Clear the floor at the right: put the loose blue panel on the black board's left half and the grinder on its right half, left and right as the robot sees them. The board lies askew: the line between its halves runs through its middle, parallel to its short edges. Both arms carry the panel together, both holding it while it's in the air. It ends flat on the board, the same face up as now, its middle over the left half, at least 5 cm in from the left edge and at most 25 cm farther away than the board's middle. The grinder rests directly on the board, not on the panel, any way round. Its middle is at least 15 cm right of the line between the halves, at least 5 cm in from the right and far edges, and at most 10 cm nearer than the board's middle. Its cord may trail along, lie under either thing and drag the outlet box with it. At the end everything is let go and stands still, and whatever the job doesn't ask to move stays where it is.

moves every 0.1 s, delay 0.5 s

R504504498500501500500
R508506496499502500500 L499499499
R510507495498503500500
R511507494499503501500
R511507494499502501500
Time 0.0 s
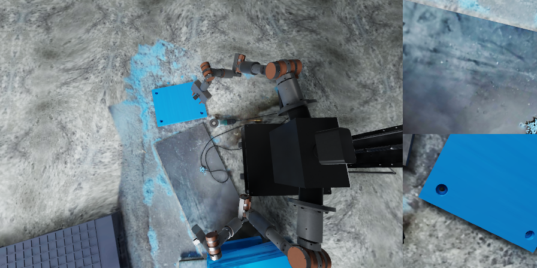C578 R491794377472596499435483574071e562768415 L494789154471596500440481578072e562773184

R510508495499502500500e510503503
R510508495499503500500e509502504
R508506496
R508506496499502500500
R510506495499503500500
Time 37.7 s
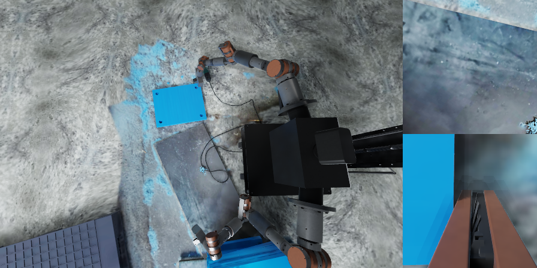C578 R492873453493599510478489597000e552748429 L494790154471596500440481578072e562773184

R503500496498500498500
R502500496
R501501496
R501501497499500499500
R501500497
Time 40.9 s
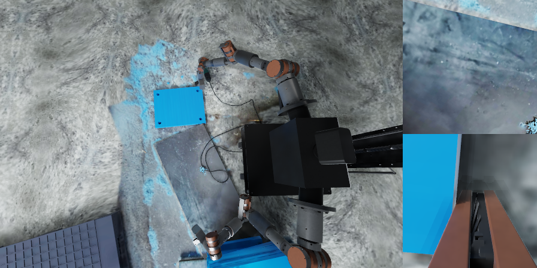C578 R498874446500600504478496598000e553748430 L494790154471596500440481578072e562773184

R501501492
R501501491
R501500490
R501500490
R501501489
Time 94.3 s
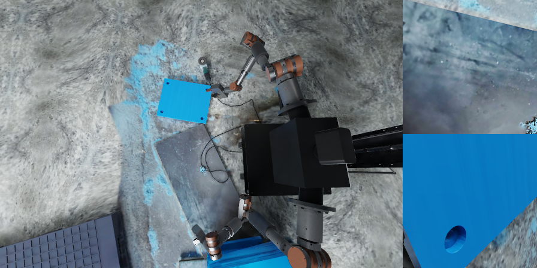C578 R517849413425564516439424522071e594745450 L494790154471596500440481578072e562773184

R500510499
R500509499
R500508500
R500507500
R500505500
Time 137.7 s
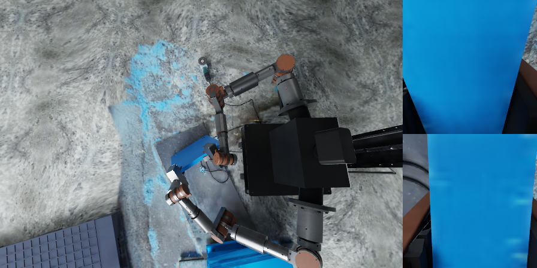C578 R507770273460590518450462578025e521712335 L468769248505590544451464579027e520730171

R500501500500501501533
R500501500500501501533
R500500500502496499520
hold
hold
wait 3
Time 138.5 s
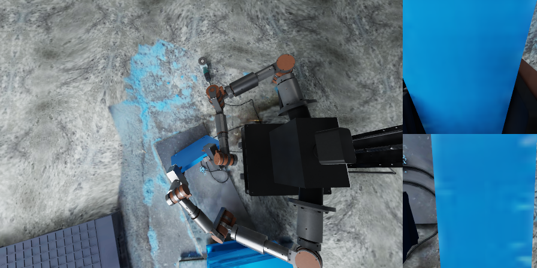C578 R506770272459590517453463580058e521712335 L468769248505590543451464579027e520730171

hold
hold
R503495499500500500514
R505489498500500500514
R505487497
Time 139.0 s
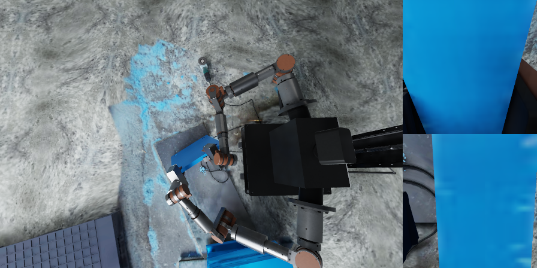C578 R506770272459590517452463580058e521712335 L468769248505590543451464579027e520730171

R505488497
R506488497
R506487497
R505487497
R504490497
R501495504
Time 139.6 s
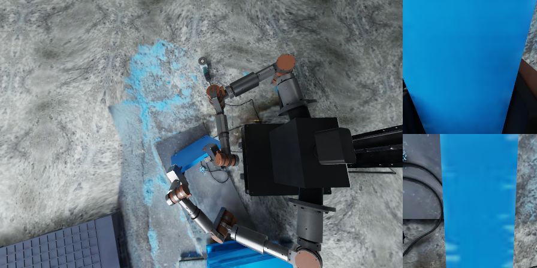C578 R508765272460590518452463579072e522710333 L468769248505590543451464579027e520730171

R498497511
R497498514
R497498514
R496498513
R497498512
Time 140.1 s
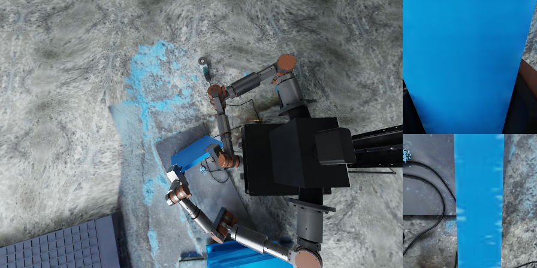C578 R512760271459590517451463579072e522707333 L468769248505590543451464579027e520730171

R498498511
R498499506
R498499506e497492506
R498498508e496491508
R497497508
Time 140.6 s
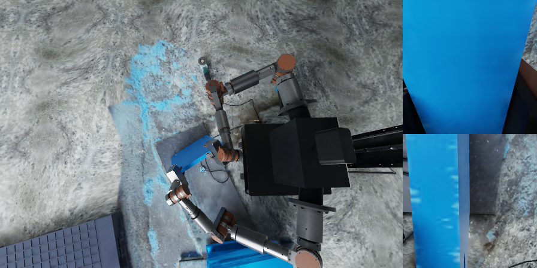C578 R510759277459590517452463579072e519707338 L468769248505590543451464579027e520730171

R498499507
R499499506
R499499506
R499499505
R499499505
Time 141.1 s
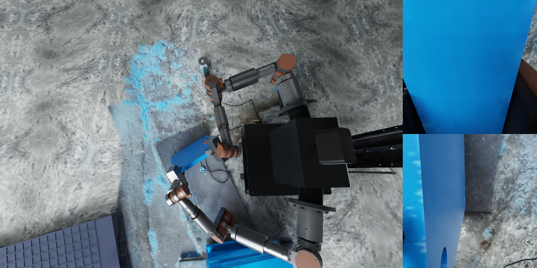C578 R509758282460590517452463579072e517705342 L468769248505590543451464579027e520730171

R499499504e498493505
R499499503e498492504
R498499504
R499500504
R499500503
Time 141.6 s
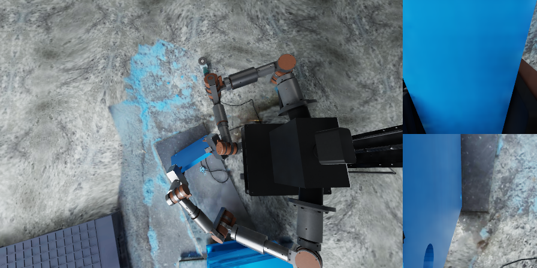C578 R509758285459590517452463579072e516705345 L468769248505590543451464579027e520730171

R499500502
R499499502
R500499503
R500500503
R499500502e499493503
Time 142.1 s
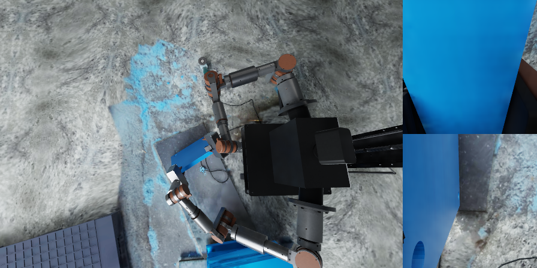C578 R508757287460590517452463579072e515703347 L468769248505590543451464579027e520730171

R499499502e499493503
R499498503
R500500502
R499500502
R499499502
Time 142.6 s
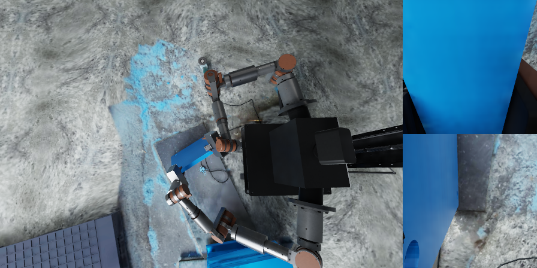C578 R508757288460590517452463579072e515702348 L468769248505590543451464579027e520730171

hold
hold
hold
hold
hold
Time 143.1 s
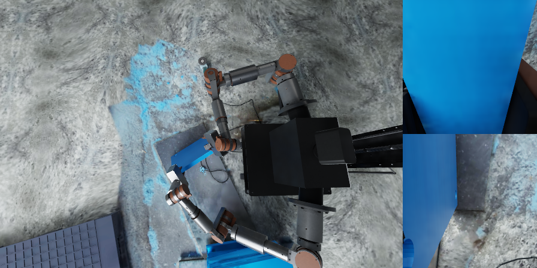C578 R508757289460590517452463579072e514701349 L468769248505590543451464579027e521731172

Le505507512
Le511513525
L501500502e513513529
L501500501e514511533
L501501501e514507534
L502501502e503501506
L507502503e505502512
L504502499e502501504
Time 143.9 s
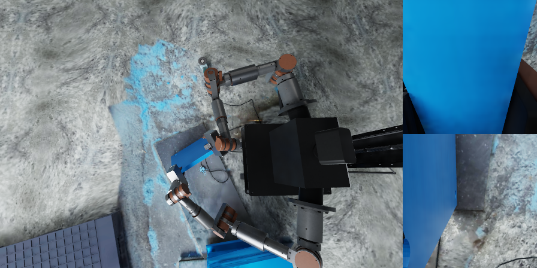C578 R507757289459590517452463579072e514701349 L468769248505590543451465580026e523733177

L504501503e504501510
L502502498e500500501
L502500503e502500506
L500501498e499499499
Le502500506
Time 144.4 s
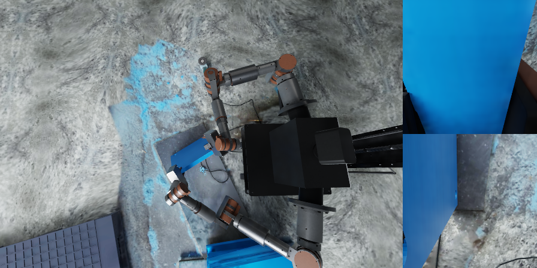C578 R507757289460590517452463579072e514701349 L468769248505590543453464580026e526736184

L500501497e499499499
L502500502e502500505
Le498499496
L501499503e500499503
L499501498e498498497
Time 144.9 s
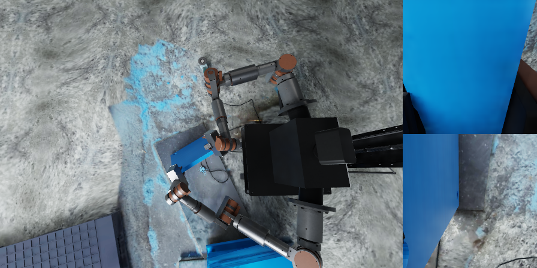C578 R507757289460590517452463579072e514701349 L468770248506590543452465580026e526736184

L501499503e501499504
Le498499496
L502499504e500499502
Le497498494
L501499503e500499503
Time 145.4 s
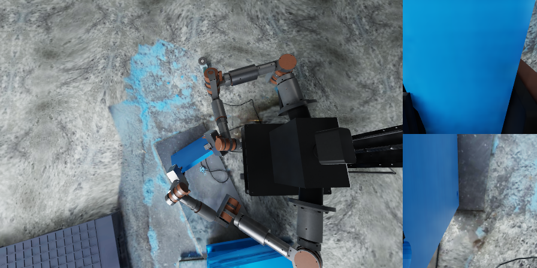C578 R507757289460590517452463579072e514701349 L468770248506590543452464580026e527736186

L499501498e498498497
L501499503e501499504
L500501497e498499497
L501500502e501499504
L499501497e498498498
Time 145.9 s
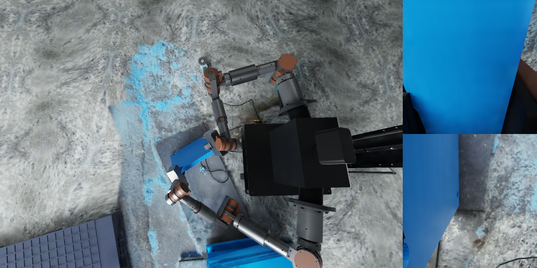C578 R507757289460590517452463579072e514701349 L468770248506590543451465580026e527736185

L501499503e501499504
L500501497e498498497
L501499503e501499504
L499501497e498498497
L501499503e501499503
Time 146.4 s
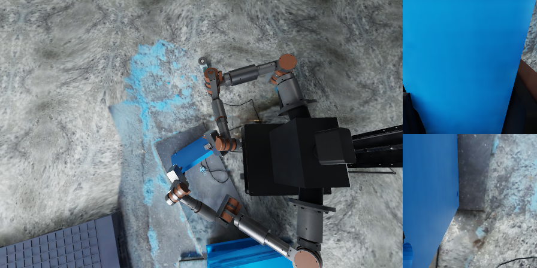C578 R507757289460590517452463579072e514701349 L468769248506590543452465580026e527736186

L499501497e498498497
L499495503e504499512
Le499499500
L501499502e501499504
Le497498495
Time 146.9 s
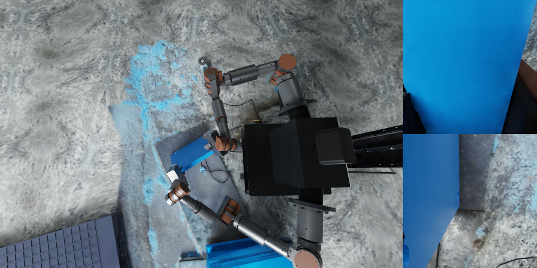C578 R507757289460590517452463579072e514701349 L468770248506590544451465580026e527736185

L501499503e501499503
Le498498496
L501499504e501499503
L500501498e498498496
L501499502e501500504
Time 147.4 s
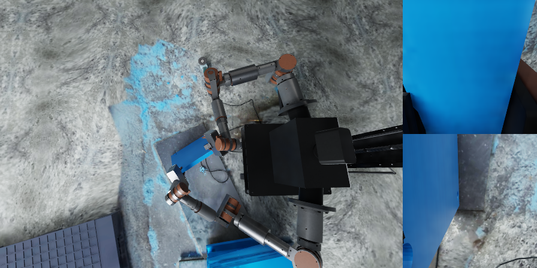C578 R507757289460590517452463579072e514701349 L468770248506590543452464580026e527736186

L499501497e499498498
Le502500506
L499501497e499499498
Le502500506
L499501497e499499499
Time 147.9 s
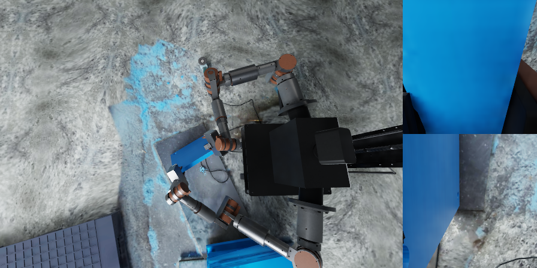C578 R507757289460590517452463579072e514701349 L468770248506590543451465580026e526736185

Le501500504
L499501497e498498498
Le502500506
L499501497e499499499
Le502500506
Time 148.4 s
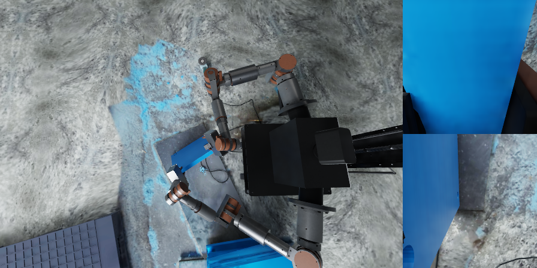C578 R507757289460590517452463579072e514701349 L468769249506590544453464580026e527736186

L499501497e499499498
Le502500507
L499501496e499499499
Le502500506
L499501496e499499499
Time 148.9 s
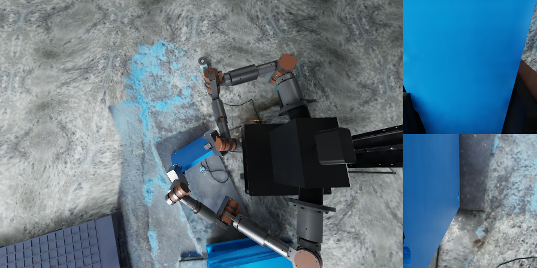C578 R507757289460590517452463579072e514701349 L468770248506590543451465580026e526736184

Le502499505
L499501498e498498497
L501499503
L499501497
hold
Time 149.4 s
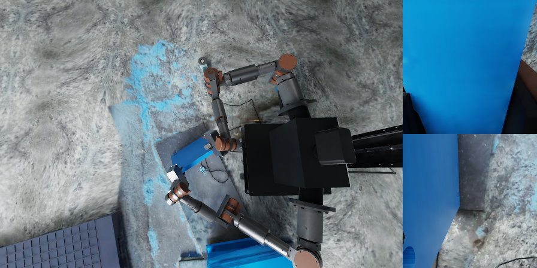C578 R507757289460590517452463579072e514701349 L468769249506590544452464580026e527736185

hold
hold
hold
hold
hold
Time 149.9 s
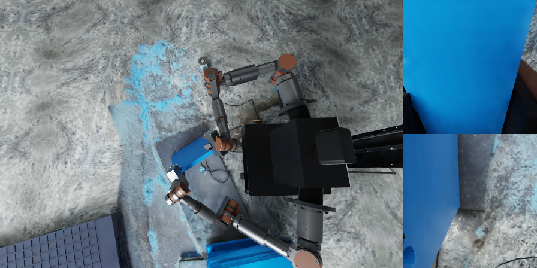C578 R507757289460590517452463579072e514701349 L468769248506590543451465580026e526736184

hold
L503502495500498501514
L504504490501496503512
L504506489501495503505
L505508488500495502500e507519481
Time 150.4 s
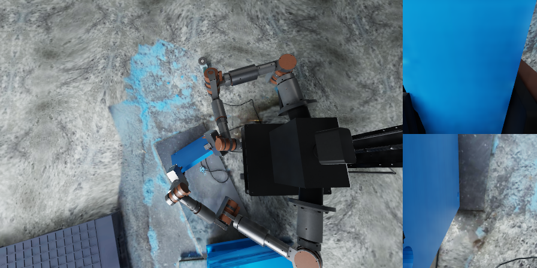C578 R507757289460590517452463579072e514701349 L468770248506590543451465580026e527737183

L506508488500495503500e506518478
L503506490500496502500
L504507491501497501504
L505508489500496502500
L505508489500495503500
L506508489501495503500e509516484
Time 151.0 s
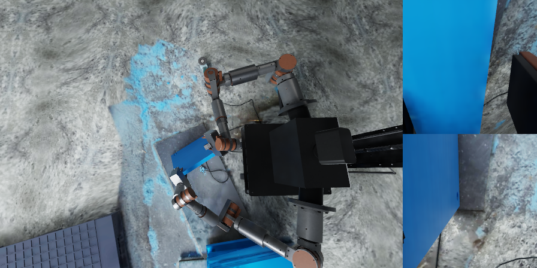C578 R507757289460590517452463579072e514701349 L471770245498589546448460575039e530744178

L506508488501495502500e509514483
L505509487500496502500
L503506493
L503506493500497501506
L504507490500496502506
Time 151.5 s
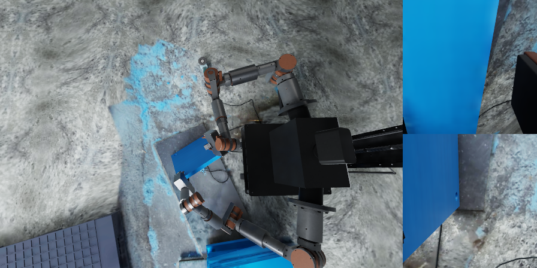C578 R507757289460590517452463579072e514701349 L473774239489588547444456570043e535753172

L506509489501495502500
L505509489501495502500
L505509489500496502500
L505508489500496503500
L504506493501497501500
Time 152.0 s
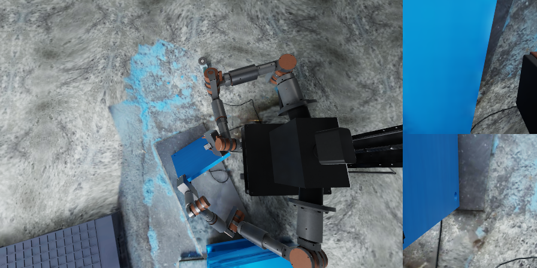C578 R507757289460590517452463579072e514701349 L475777234483587546442453567050e540760166

L503506493501497501505
L504508491500495502505
L505510490500495502500
L505509490501496502500
L506509489501495502500
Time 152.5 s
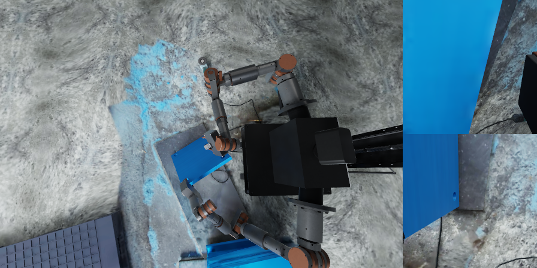C578 R507757289459590517452463579072e514701349 L477781228475586545440450562050e547767162

L505510489501495502500
L503507494
L503507493500497501506
L504508491501495502506
L505510490501495502500
